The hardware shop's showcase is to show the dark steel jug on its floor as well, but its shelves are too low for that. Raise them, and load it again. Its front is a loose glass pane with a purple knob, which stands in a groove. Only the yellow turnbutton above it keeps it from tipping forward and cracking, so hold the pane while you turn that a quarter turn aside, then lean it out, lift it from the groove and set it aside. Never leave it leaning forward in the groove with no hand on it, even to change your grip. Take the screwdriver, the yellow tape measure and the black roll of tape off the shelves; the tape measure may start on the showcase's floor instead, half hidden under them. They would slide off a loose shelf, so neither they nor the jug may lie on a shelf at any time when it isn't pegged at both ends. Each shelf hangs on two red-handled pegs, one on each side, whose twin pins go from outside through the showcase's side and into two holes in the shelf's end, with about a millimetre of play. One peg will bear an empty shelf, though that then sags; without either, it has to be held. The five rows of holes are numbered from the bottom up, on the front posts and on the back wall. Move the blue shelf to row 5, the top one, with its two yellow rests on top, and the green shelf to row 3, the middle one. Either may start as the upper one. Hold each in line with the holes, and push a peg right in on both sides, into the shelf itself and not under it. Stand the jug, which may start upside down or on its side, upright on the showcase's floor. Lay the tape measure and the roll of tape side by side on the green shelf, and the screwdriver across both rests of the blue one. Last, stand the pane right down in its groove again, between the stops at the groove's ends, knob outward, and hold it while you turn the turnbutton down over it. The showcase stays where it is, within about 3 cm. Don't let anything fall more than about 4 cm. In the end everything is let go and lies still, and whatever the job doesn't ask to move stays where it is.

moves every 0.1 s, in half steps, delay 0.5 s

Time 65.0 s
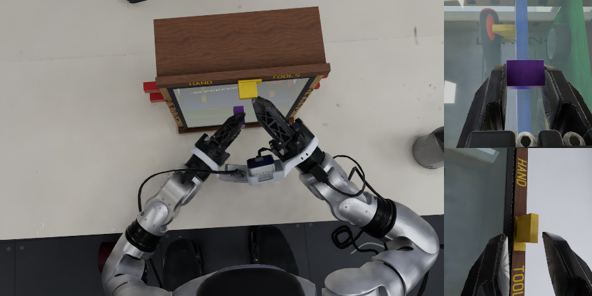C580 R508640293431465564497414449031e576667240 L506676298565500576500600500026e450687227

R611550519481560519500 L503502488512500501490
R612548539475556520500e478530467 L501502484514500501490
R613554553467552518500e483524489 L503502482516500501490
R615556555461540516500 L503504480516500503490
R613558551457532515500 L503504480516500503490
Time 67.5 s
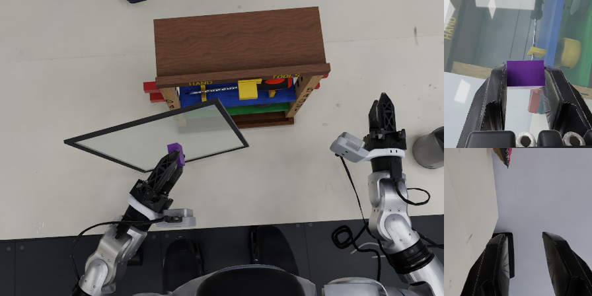C580 R567670305501506600497400506031e582666218 L474662277551493585526596493026e435671196

L389528513470458460490
L386534521470456460490
L388538527468458460490
L392536531470458460490
L392540531468458460490
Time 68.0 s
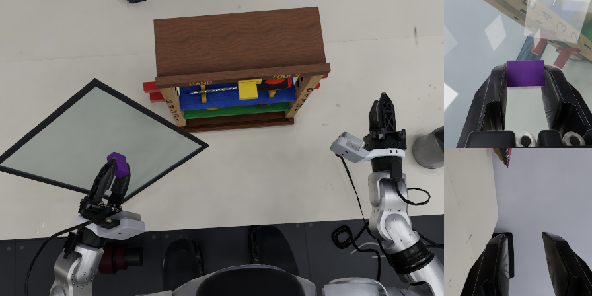C580 R567670305501506600497400506031e582666218 L450662275528500596556581484026e437664187

L390544527469458458490
L394550521467458458490
L399554514465456456490
L410562504463458454490
L416570497463458452490
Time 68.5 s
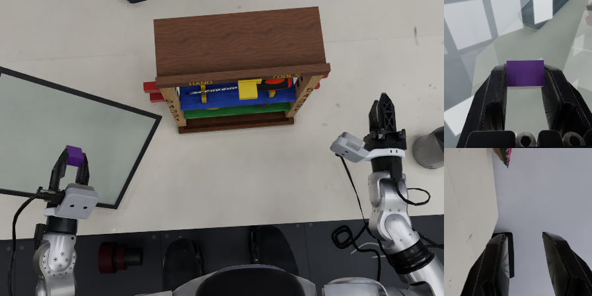C580 R567670305501506600497400506031e582666218 L428670282499518598582556491026e434664191

L425576489463460454490
L431576486463460454490
L445572482468466460490
L455566481474472466490
L471550486485484481490
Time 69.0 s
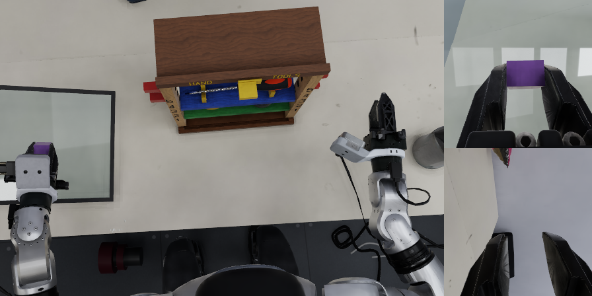C580 R567670305501506600497400506031e582666218 L409684285481546587597523509026e428663202

L480532493494494494490
L486512499
L486498503
L484488505506498504490
L486486505506498502490
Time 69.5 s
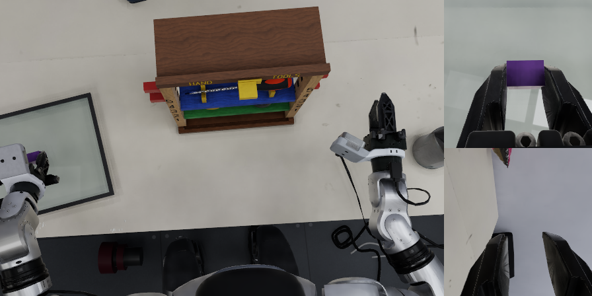C580 R567670305501506600497400506031e582666218 L400701282480571568596500529026e427663211

L486484505506498504490
L486482505506500504490
L486482505506500504490
L486482505
L486486501
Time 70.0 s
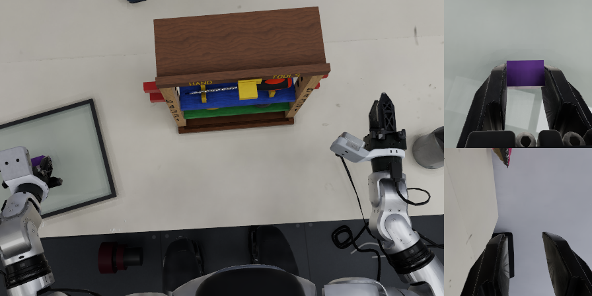C580 R567670305501506600497400506031e582666218 L401705282481572567596499529026e427665212

L490490501
L494492500
L498498500
hold
hold
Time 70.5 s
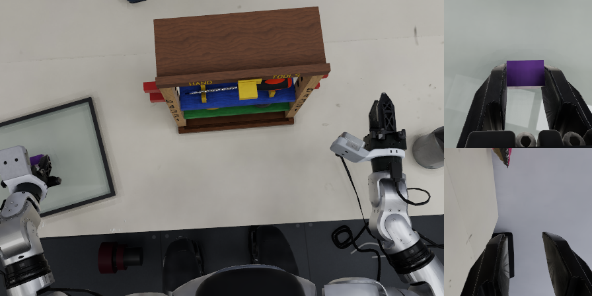C580 R567670305501506600497400506031e582666218 L399703282480570568596499529026e427664212

L500506500
L500510500
L500514500
L502518500
L504518502
L504518502
L504516502
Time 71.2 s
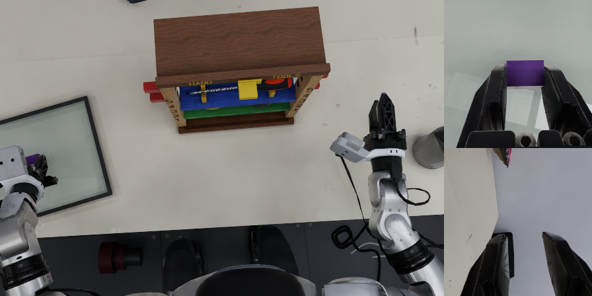C580 R567670305501506600497400506031e582666218 L398703282479570569596501529026e427664212

L504516502
L504514500
L504512498
L504512496
L506512496
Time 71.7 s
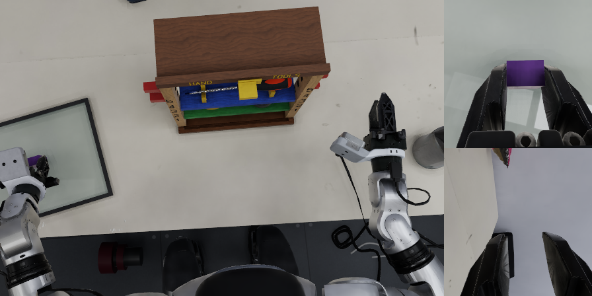C580 R567670305501506600497400506031e582666218 L398706282479569569596500529026e427665212

L504512496
L504512496
L504512496
L500500500500500500490
hold
hold
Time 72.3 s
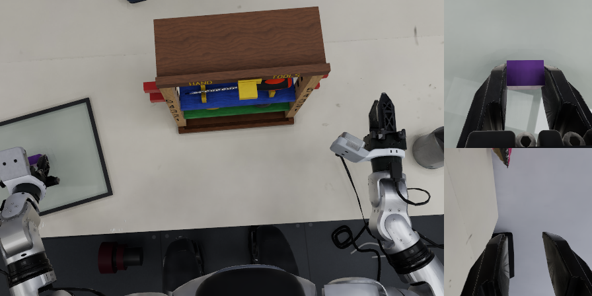C580 R567670305501506600497400506031e582666218 L398706283479568570596500529026e427666212

hold
R463510482515484517540 L500502500500500500521
R428520461530468536540 L500502500500500500521
R405530450531454548534 L502498494500500500516
R401528450529448552515 L505492490
R403528454518444557505 L510478475
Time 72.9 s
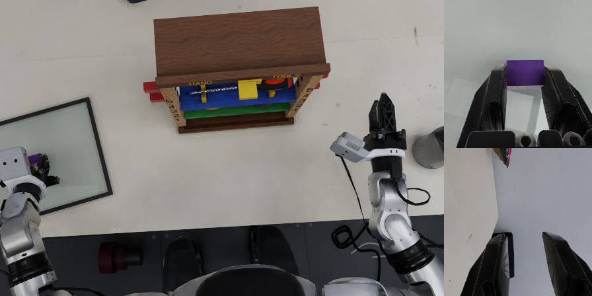C580 R567670305501506600497400506031e581667216 L398706283479568570596500529026e428666212

R409534454508444563500 L516466463
R414532460492442568500 L516460465500502498500
R418532465480442569500 L516456477
R424526473467444570500 L511468485
R427524481457446569500 L509478489
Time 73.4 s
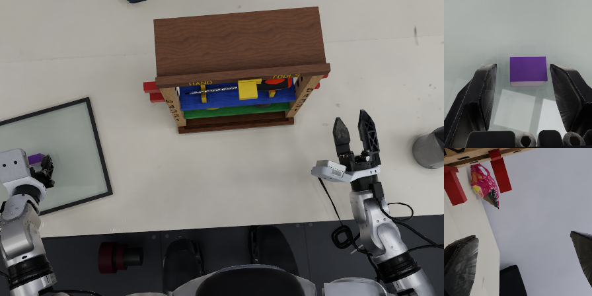C580 R552675297476483596525404489079e578671212 L398705281478568570596502529045e428665210

R424518491447454569500 L504490494
R424516499442462566500 L502496496
R411514508436474560500
R401512516432484554500
R395514517439498538500 L502502498
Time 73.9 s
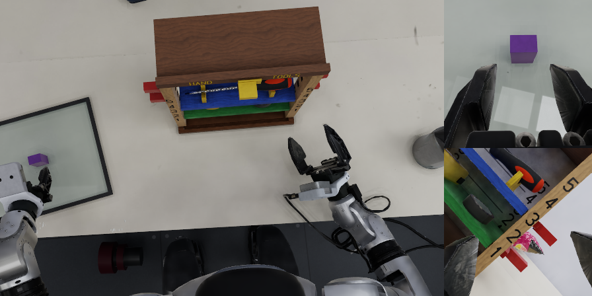C580 R533680290447473580569431522079e575675218 L400698274478568570596502528045e428663203

R393516515446508525500 L502502496
R405518512461516514500
R417516507470518506500
R440514502480512501500
R454508497488506497500
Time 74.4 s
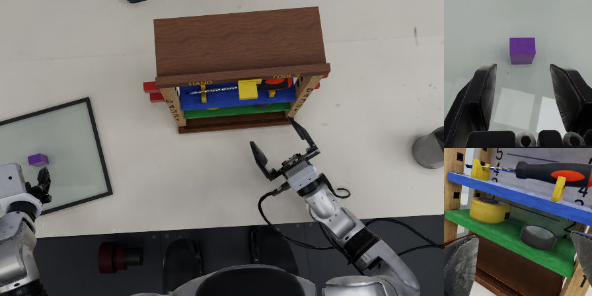C580 R515682294445483582583482553079e569680225 L400698274478568570596501528045e428662202

R472504494
R478498493
R484496493
R484494493
R484494493
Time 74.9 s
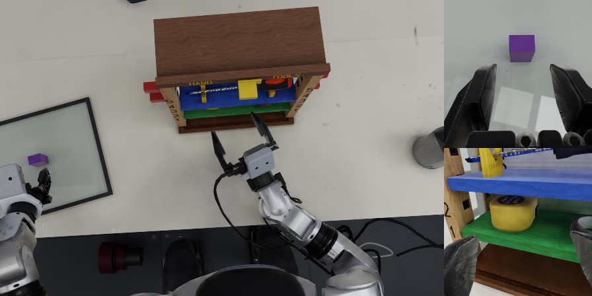C580 R501685297457498590590499543079e557686229 L401698274479568570596501528045e428662202

R484494493
R488494493
R492496495
R494496498
hold
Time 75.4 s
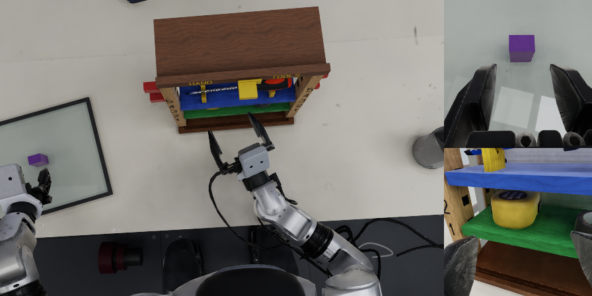C580 R500685297459501591591499541079e556687229 L401698274479568570596501528045e428662202

hold
hold
hold
R491500519
R479500541500500502500
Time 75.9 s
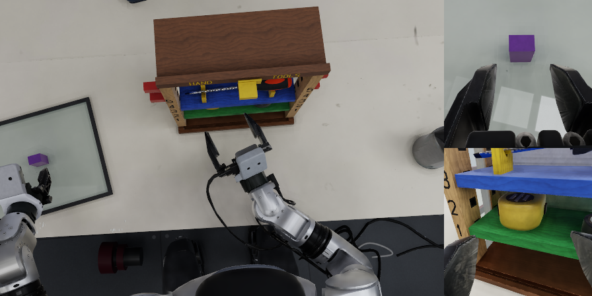C580 R498685297457500590590499543079e554687230 L401698274479568570596501528045e428662202

R477506553
R481512553
R487510547
R489510541
R492508534
R492506528
R497504520
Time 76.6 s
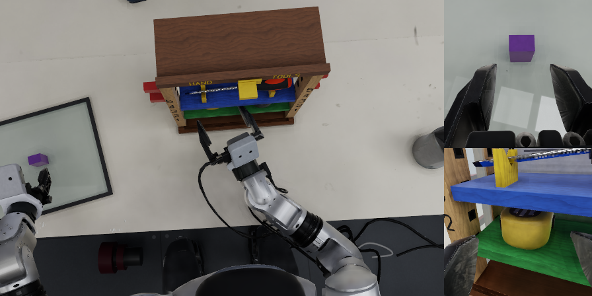C580 R494684304457498590590498543079e550687235 L401698274479568570596501528045e428662202

R499502514
R501500508
R500498506
R500498504
R502498504
